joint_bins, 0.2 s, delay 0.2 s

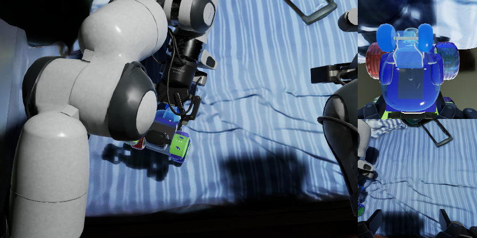R joints -5 -63 -6 -160 1 123 -10, 346 -299 376, 46 4 -89, 1 -100 -3, 90. L joints -16 50 -14 -78 3 62 -10, 379 44 111, -84 35 -41, -38 -92 -1, 75. Camera -61 34 1095, 43 -3 -90, -7 -100 0

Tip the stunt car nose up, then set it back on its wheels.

128 128 128 128 128 128 128 255 127 128 130 128 127 127 130 101
